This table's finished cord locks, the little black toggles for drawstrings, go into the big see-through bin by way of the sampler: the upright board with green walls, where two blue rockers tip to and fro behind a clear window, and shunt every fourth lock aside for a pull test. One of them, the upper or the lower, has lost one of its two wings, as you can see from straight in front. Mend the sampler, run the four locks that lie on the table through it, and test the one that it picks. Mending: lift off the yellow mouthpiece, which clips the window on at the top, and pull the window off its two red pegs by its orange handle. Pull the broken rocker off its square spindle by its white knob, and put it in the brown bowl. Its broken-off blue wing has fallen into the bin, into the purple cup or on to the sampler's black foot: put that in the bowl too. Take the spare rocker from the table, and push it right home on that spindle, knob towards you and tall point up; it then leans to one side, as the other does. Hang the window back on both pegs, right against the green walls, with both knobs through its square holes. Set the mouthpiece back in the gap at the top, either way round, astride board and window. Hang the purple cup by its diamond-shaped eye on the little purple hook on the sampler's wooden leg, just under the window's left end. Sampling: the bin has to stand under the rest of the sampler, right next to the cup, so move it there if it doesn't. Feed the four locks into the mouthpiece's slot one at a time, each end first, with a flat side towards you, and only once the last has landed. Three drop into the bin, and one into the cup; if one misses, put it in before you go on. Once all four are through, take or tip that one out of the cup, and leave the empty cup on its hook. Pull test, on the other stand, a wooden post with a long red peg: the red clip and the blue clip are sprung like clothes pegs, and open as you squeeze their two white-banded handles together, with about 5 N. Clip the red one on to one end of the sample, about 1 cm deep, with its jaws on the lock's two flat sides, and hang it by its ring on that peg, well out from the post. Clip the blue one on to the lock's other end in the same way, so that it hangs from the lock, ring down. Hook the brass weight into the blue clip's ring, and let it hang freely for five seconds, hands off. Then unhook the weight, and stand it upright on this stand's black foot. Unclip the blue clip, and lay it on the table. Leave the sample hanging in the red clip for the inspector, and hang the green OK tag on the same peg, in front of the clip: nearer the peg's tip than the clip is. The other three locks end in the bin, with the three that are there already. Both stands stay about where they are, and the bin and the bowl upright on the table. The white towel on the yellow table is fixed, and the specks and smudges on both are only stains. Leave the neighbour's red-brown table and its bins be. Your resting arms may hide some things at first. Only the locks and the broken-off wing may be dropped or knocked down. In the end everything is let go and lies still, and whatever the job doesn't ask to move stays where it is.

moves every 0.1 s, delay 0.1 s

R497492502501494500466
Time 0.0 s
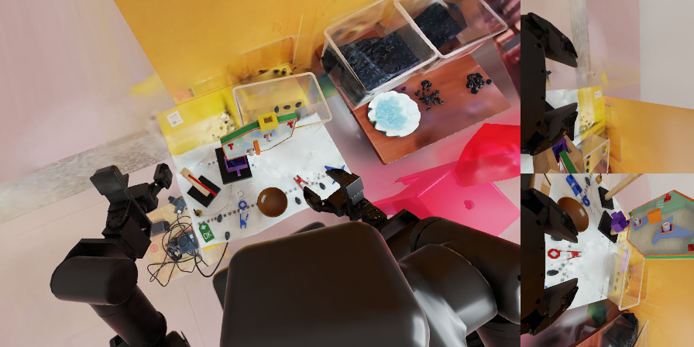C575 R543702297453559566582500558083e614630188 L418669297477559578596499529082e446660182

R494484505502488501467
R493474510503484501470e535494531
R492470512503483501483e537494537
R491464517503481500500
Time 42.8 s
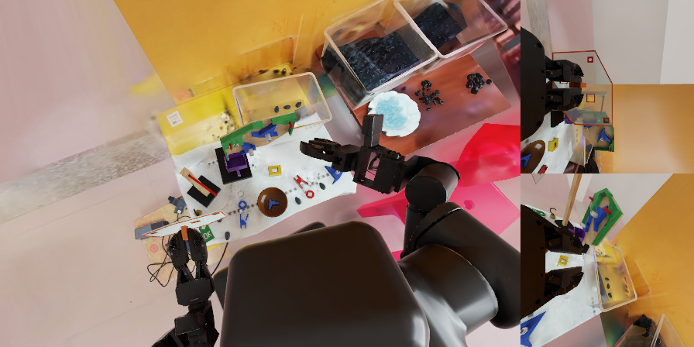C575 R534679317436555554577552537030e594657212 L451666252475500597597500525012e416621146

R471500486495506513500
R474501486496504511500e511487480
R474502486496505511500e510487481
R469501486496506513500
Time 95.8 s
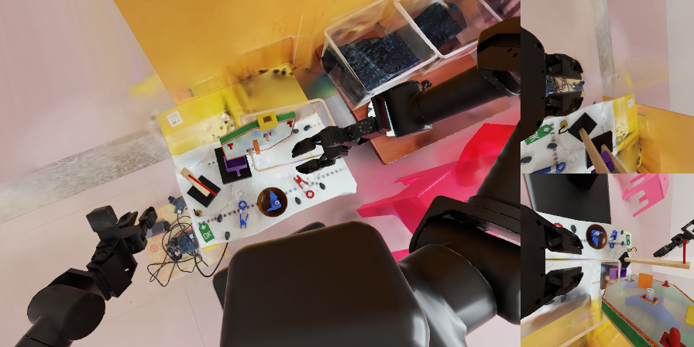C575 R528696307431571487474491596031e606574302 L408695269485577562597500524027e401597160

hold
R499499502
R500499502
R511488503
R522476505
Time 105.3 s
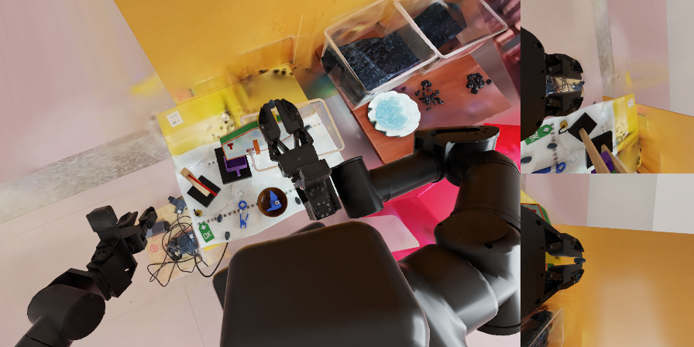C575 R506627321462490592593493537016e613629286 L408695269485577562597500524027e401597160

R500522499500505502490
R496512498501501501490
R495508497501500501490
R495508496501500501490e497511485
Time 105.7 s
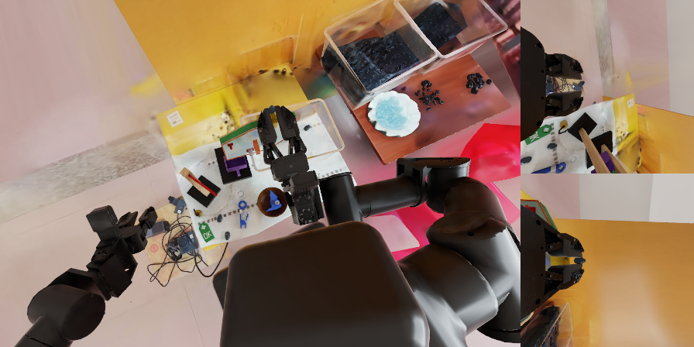C575 R506633321473485595596499527016e608644273 L408695269485577562597500524027e401597160

R495507496e497512483
R498508498500501501490
R497506498501500501490
R497505498
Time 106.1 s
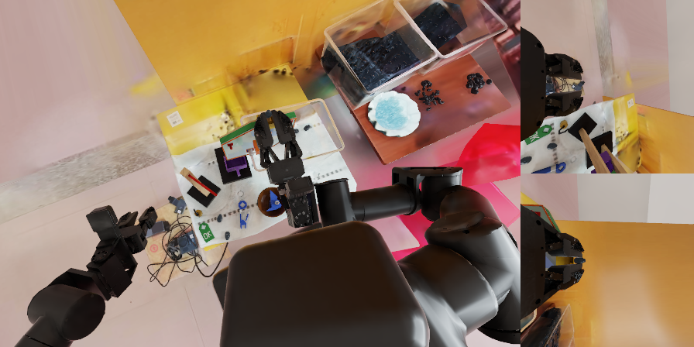C575 R505635319474483595596500527016e607647269 L408695269485577562597500524027e401597160

R499503498
hold
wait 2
R500500499501500500514 L514505496498502500500
R500500500501500500514 L528509492496503500500
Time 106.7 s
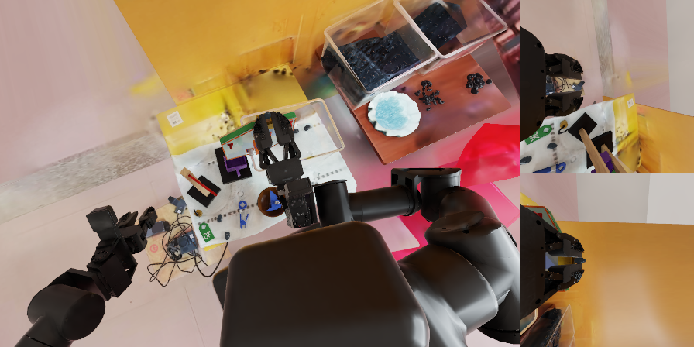C575 R504636319474482595596500527016e607648269 L409695268484577562597500524027e401598160

R500501500500500500513 L525508494497503499500
R510492502497497500506 L524508493497503499500
R520484504494494499500 L528510491496504499500
R528480512493493499500 L533511490495504498500
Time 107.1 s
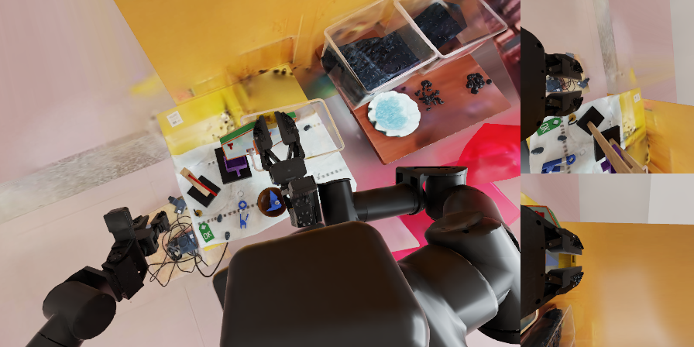C575 R507636320471486595595500530029e611644270 L418698265487580558598501520027e401601160

R528485517493491500500 L528509492496503499500
R525489518494493500500 L522506495498503499500
R526493518494493498500e533432515 L522506495498503499500
R528495518492492498500e532418512 L523507493496503500500
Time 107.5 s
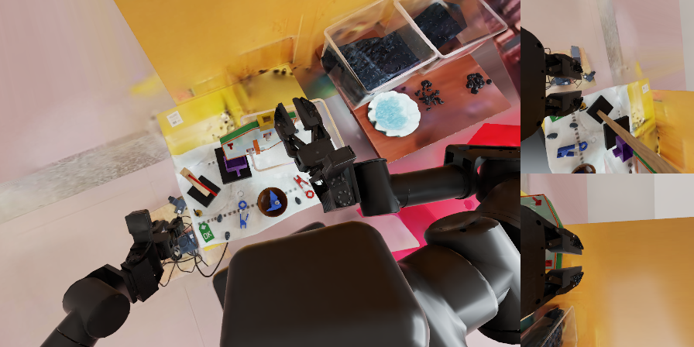C575 R516632325461495592592503539029e626627274 L428702262491583555599501516027e402606160

R524495515494494498500 L521505495497503500500
R523502512494494497500 L520505496498502499500
R526511512491493495500 L521506495497502499500
R522510510493496495500 L519505496498502499500
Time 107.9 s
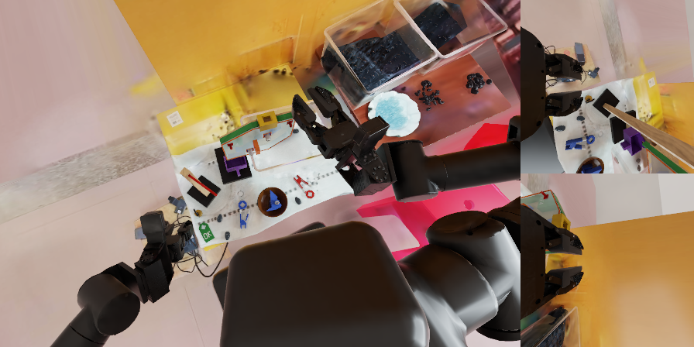C575 R527633331450509586587505549029e636597275 L436705259492586551599502513027e404612161

R521514507493497495500 L519504497498503499500
R523522506491495494500 L521506494497503500500
R519516506495497495500 L516504496
R517517504495498495500e504484489 L516504497499502499500
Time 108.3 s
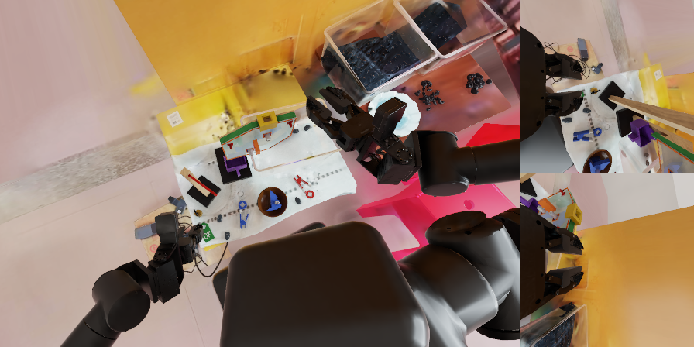C575 R536639334446521581584505554029e639579271 L443707257494588548600502509027e405617162

R518523503492497494500e504483486 L518506495498502500500
R523526505492498492500 L524507494497503499500
R521525504493498492500 L523506495497503499500
R518525502493498493500 L521505495497503499500
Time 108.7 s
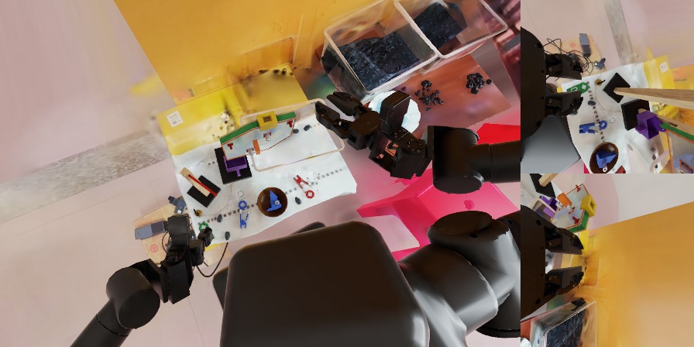C575 R542647335445533577582504557029e639573268 L449709254496589545600501507027e407622163

R518526502493498493500 L521505495497503499500
R516524501494498494500 L519505496498502499500
R515523501494498494500 L519505496498502499500
R514523501494498494500 L517505495498502500500
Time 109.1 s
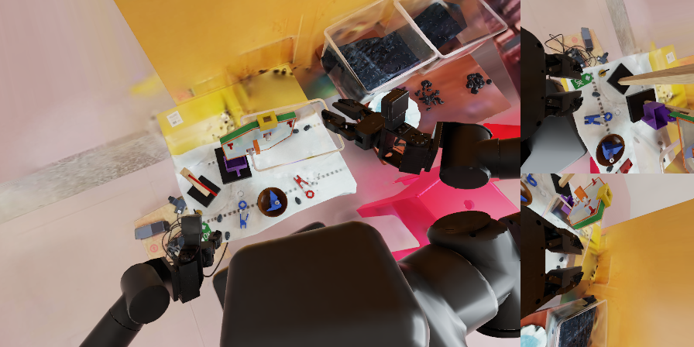C575 R548657335446545571581503559029e639569267 L457712252498591542600501503027e409627165

R514521502495499494500e502501496 L517505495498502500500e510516502
R513520502495499494500e503503496 L516505496498502499500e510515502
R512518502495499495500 L515505496497502499500
R511517502496498495500 L512505497
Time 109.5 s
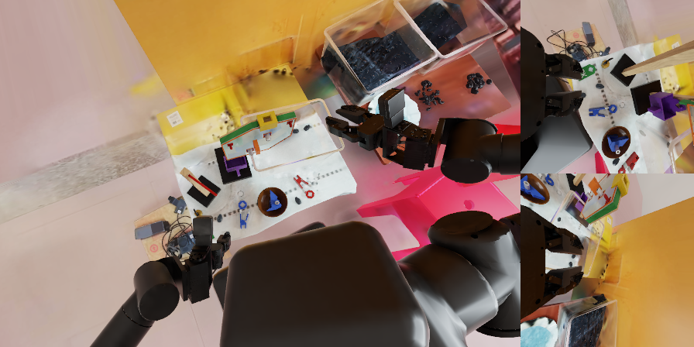C575 R554667335449557565579502561029e639569266 L464714250500592538600501500027e413633166

R511516502496498496500 L514504497498502500500
R511516501496499496500 L513504496
R511516501496499496500 L513504497498502499500
R508516500496499496500 L512504497
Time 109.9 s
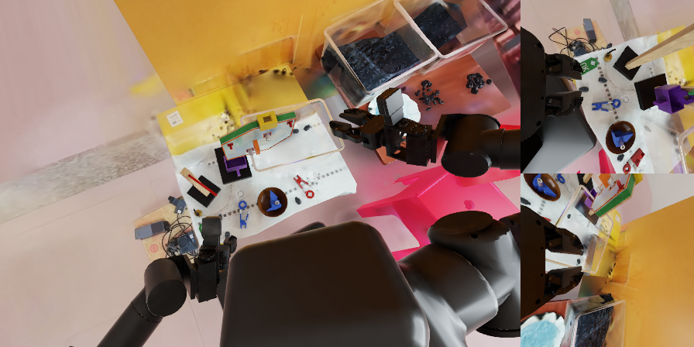C575 R558673335451563561578501563029e639569266 L468715248500593536600501498027e416637167

R509515501496499496500 L512504497498501500500
R508514501496499496500 L507502498
R509513502496499496500 L504501500
R507513501497499497500
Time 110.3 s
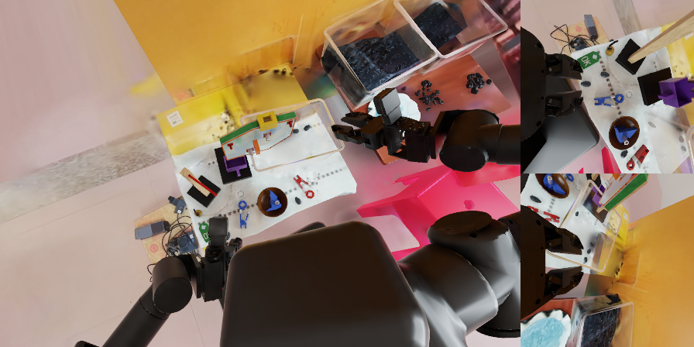C575 R562680335454570555577501564029e639570268 L472717247501594534600500497027e418639168

R507512502497499497500
R505508500
R504505502499500498500
R504506501499500498500
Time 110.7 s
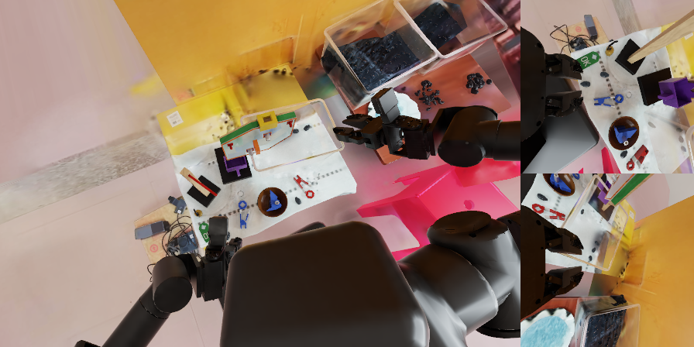C575 R564684335455573552576500565029e639572269 L472717247501594534600500497027e418640168

R504507501498499498500
R503505501
R503504501
R504505500499500499500
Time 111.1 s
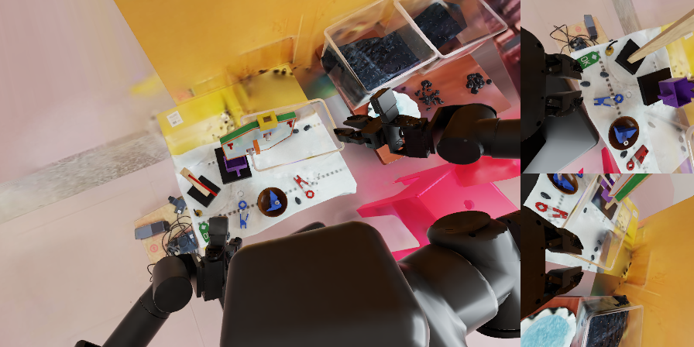C575 R565686335456575550576500566029e639573269 L472717247501594534600500496027e418640168

R504507500498500498500
R503506500
hold
hold
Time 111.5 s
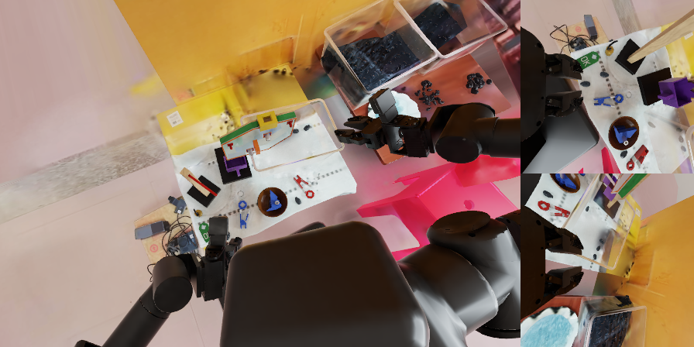C575 R567688335458576549576500566029e639573270 L472717247501594534600500496027e418640169

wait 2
L498505503
L497510506
L497510506
L499508504
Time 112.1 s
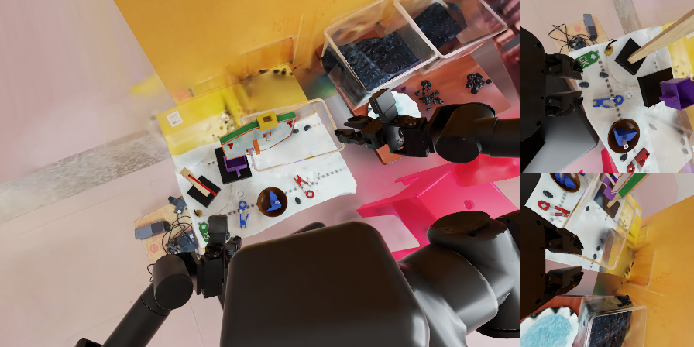C575 R567688335458576549575500566029e639573270 L471719248501594534600500497027e418640169

L500508503
L500508503
L500507503
L500506503
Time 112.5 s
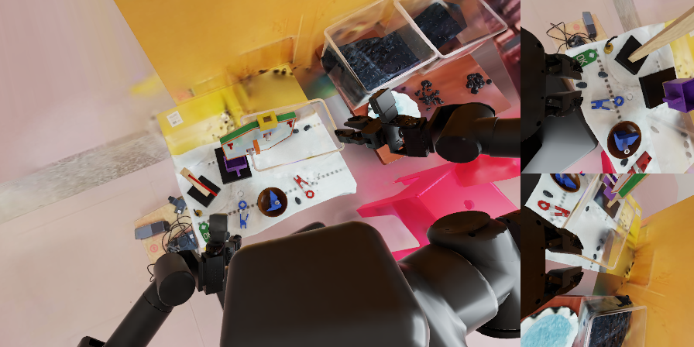C575 R567688335458576549575500566029e639573270 L471722249501594534600500497027e419642170

L500506503
L500504502
L500501501
hold
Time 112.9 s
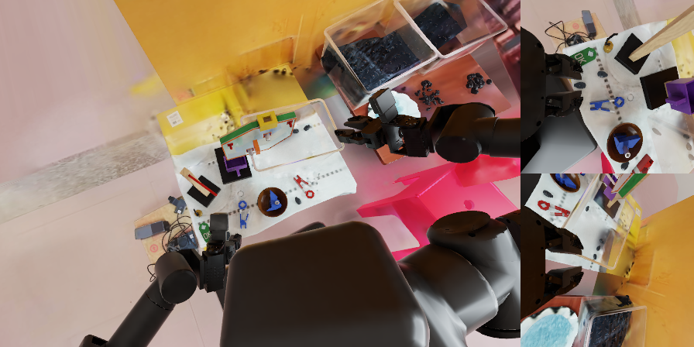C575 R567688335458576549575500566029e639573270 L471724250501594534600500496027e420642170

hold
L500500501501500499472
L500500501501500499472
L499500500500500500480
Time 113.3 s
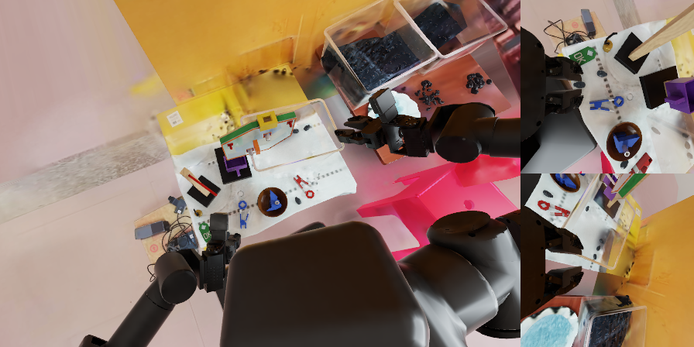C575 R567688335458576549575500566029e639573270 L472724251502594534600500496018e420642170

L500500500500500500485
L500500500500500500485
L500500500500500500484
L497485498
L495471496499501500490
L481472503498503498490
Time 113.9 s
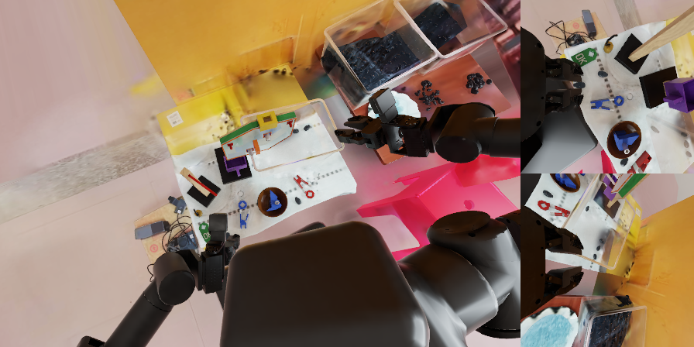C575 R567688335458576549575500566029e639573270 L472723250502594533600499496016e419641170

L469481510497504497490
L462487514497503499490
L464489514496503498490
L464491513496504497490
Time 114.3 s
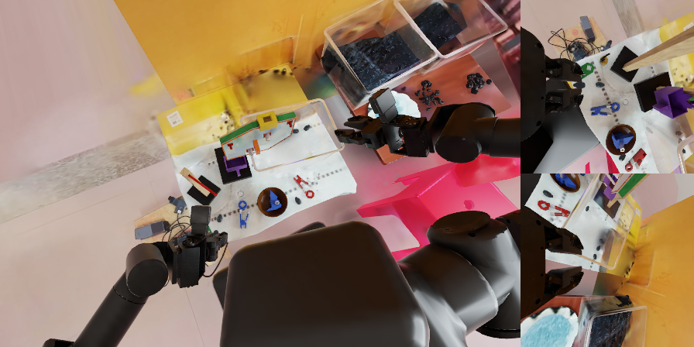C575 R567688335458576549575500566029e639573270 L462714252508596528599494490016e412634174

L460491515496503497490
L461491516496503498490
L462491518496503498490
L465491519497503498490
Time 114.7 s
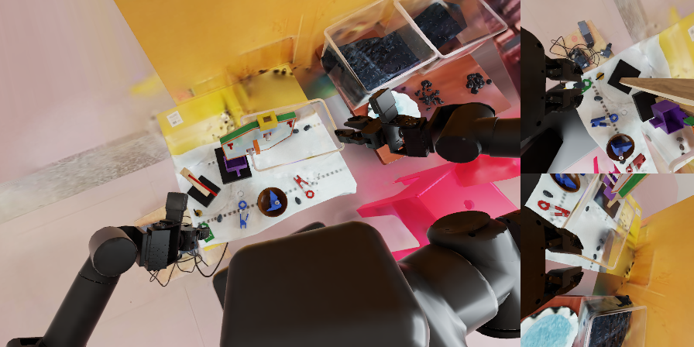C575 R567688335458576549575500566029e639573270 L448711256515597520598488485016e407629180

L467493524498502498490
L470495528499502499490
L472496529499501500490e494487529
L479498531e495486529
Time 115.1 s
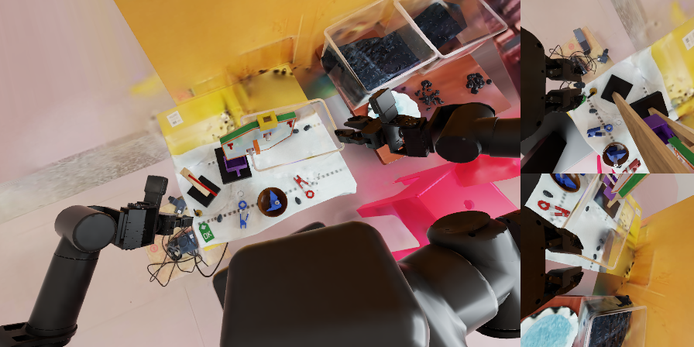C575 R567688335458576549575500566029e639573270 L436709265518597515597484482016e406627190

L482500535501499502490
L487502536502499502490
L492504536503498502490
L495505537504497502490e504497524
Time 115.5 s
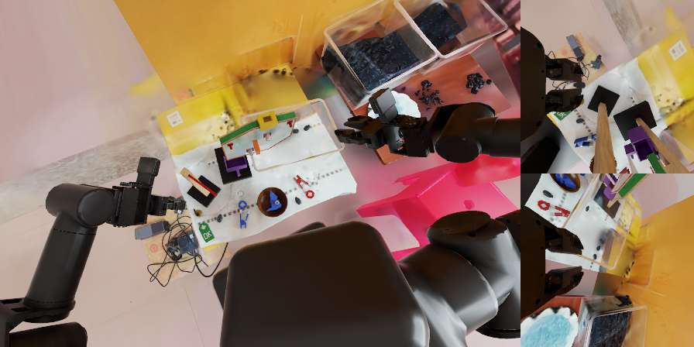C575 R567688335458576549575500566029e639573270 L430710278516597517598487483016e406625201

L499506537504497502490e505496524
L499506536504496503490
L502507537505496504490
L503508536505496504490
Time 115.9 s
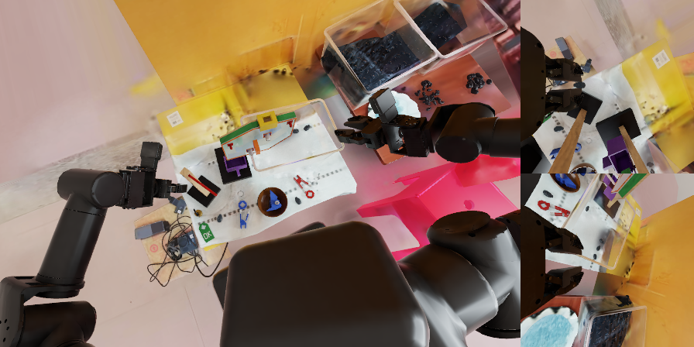C575 R567688335458576549575500566029e639573270 L429712293512597523599491487016e409625210

L503508536505496503490
L503507535504496503490
L502506531504496503490
L502504523503498502490
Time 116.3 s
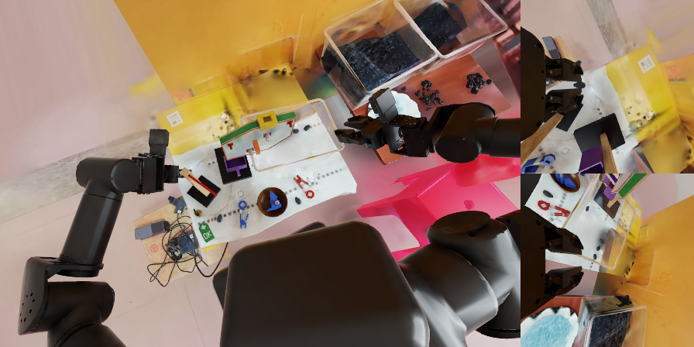C575 R567688335458576549575500566029e639573270 L431715305507596529600496492016e414628217

L500509515502498502490
L500511512
L501512509
L501510507501499501490
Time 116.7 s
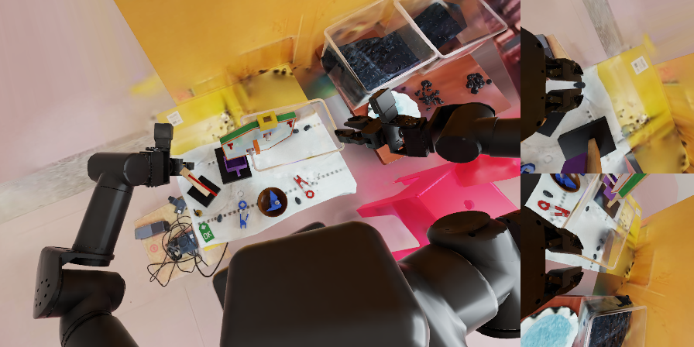C575 R567688335458576549575500566029e639573270 L431719313503595532600498495016e418629222

L500507507
L500507505
L500508504
L501507505501499500490
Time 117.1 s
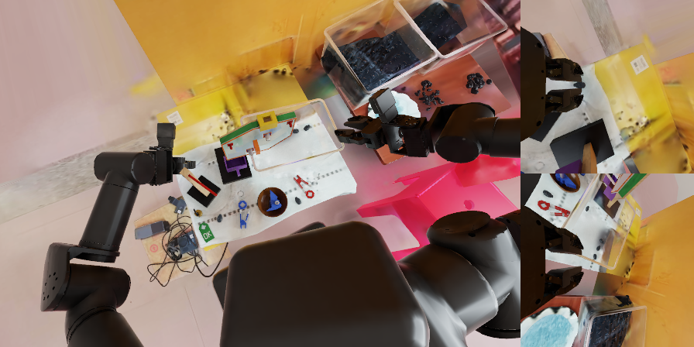C575 R567688335458576549575500566029e639573270 L431721315502594533600499495016e420630224

L501505506
L500505503
L500503500
hold
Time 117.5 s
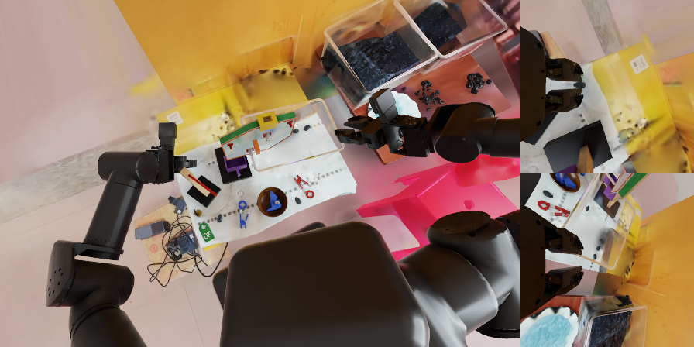C575 R567688335458576549575500566029e639573270 L432723317502594534600499496016e422631225

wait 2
L500500500501500501514
L500501500500500501514
L500501500500500500513
L499500500500500500506
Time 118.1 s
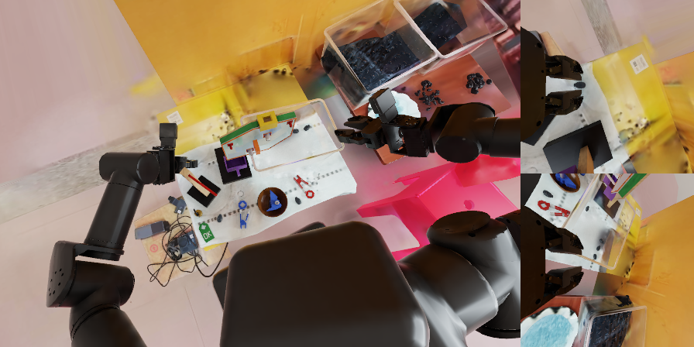C575 R567688335458576549575500566029e639573270 L432724317501594534600500496025e422631225

hold
hold
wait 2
L499486496498500500500
L500473492496500500500
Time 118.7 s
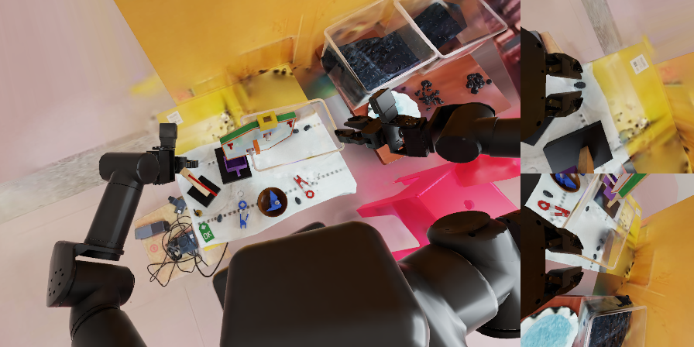C575 R567688335458576549575500566029e639573270 L432723316501594533600500496029e422630226

L500476501491500500500
L500489507486499500500
L502495509489500500500
L500496505496500501500
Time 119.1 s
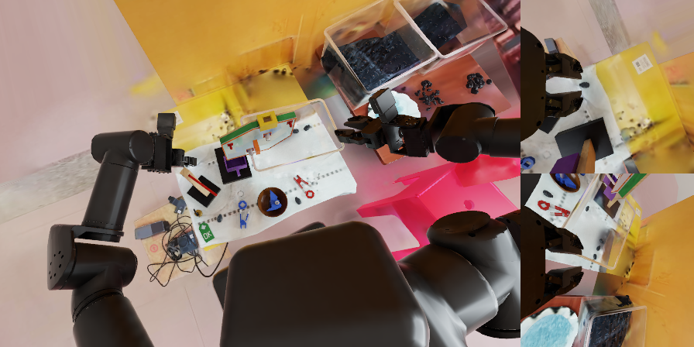C575 R567688335458576549575500566029e639573270 L432717316502598520600499496029e425625234

L497499500
L500501498
hold
hold
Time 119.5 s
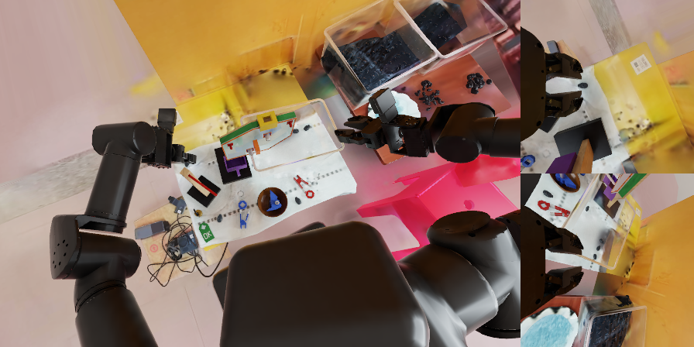C575 R567688335458576549575500566029e639573270 L431716317500598518600500496029e428622238

L501507499
L501512500
L501512500
L502510500
L501509501
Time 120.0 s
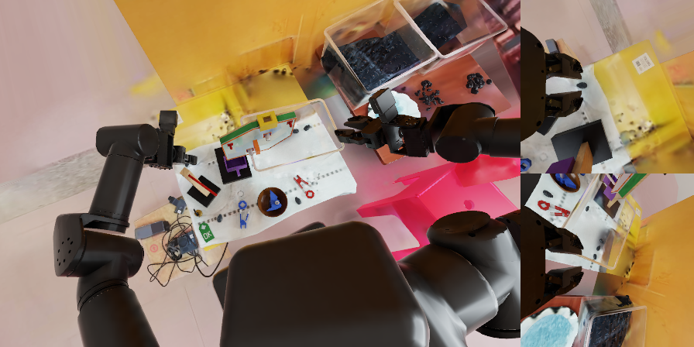C575 R567688335458576549575500566029e639573270 L432720317501598518600500497029e429623239

L501510501
L501509501
L501508501
L501508501
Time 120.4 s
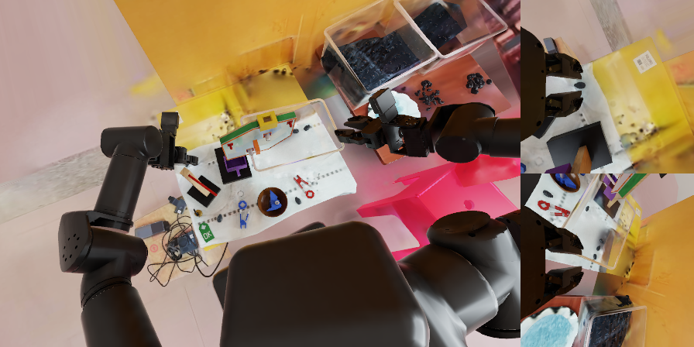C575 R567688335458576549575500566029e639573270 L432723317501598518600500497029e430623240

L501505501
L501503500
hold
Le499496502
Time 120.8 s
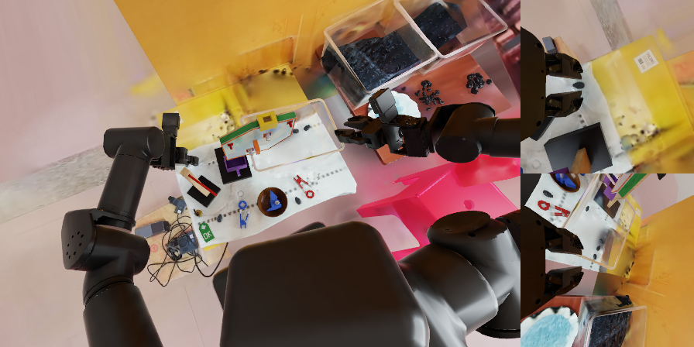C575 R567688335458576549575500566029e639573270 L432724317501598518600500497029e431624240

L501501500500500500471
L498500500500499500470
L499500499500499500478
L501501499499500500485
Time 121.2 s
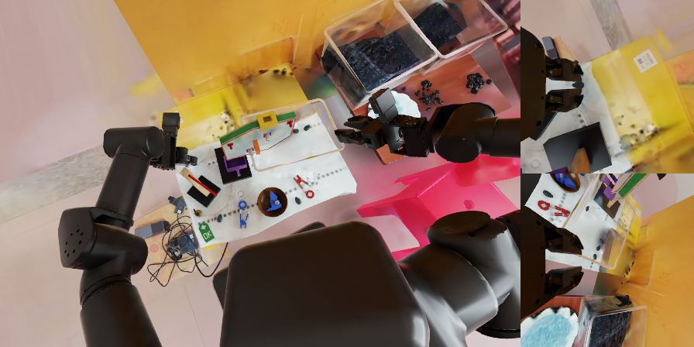C575 R567688335458576549575500566029e639573270 L432724318501598518600500497016e431623241

L501501499499500500484e503504500
L500501499500500500484e503504499
L503484499
L503466499501500499490
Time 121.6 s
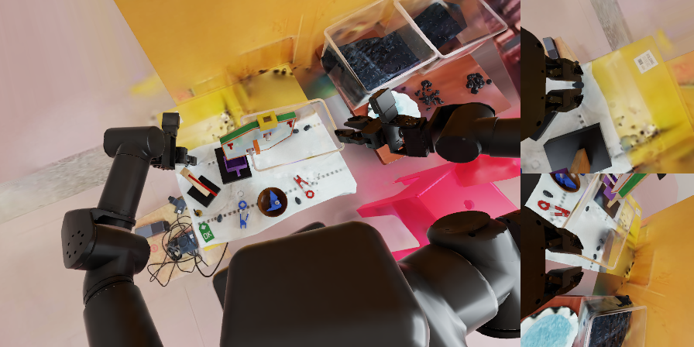C575 R567688335458576549575500566029e639573270 L432723317500599517600500497016e431623240

L510452511508498497490
L517447522514497495490
L525450524516497492490
L526452525517496493490
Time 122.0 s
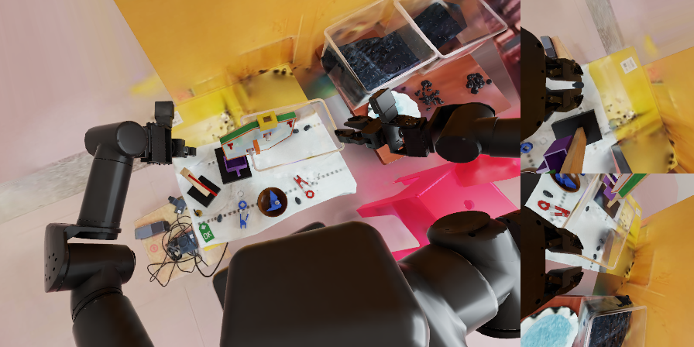C575 R567688335458576549575500566029e639573270 L436705322503596529600497500016e424624233

L526451524518496494490
L527450521519496495490e492513479
L526449515519495497490
L527449510519495499490
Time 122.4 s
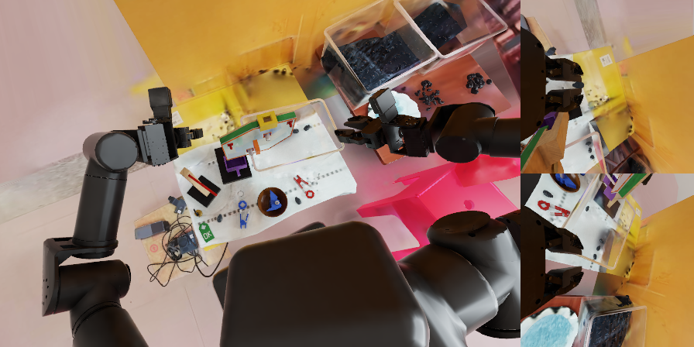C575 R567688335458576549575500566029e639573270 L446685332507584553599489504016e421629225

L528449504519495501490
L528450501519495502490
L527451497518495503490
L525452495518494505490
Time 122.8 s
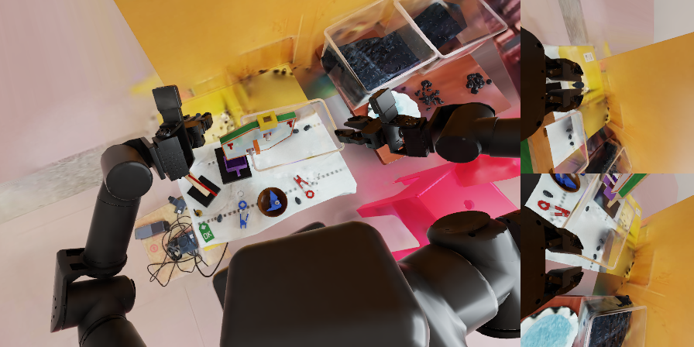C575 R567688335458576549575500566029e639573270 L457663334500567574599490509016e422636218

L527453493519494506490e518522491
L531456491518495505490e521522494
L533461490518496504490
L533463490518496505490
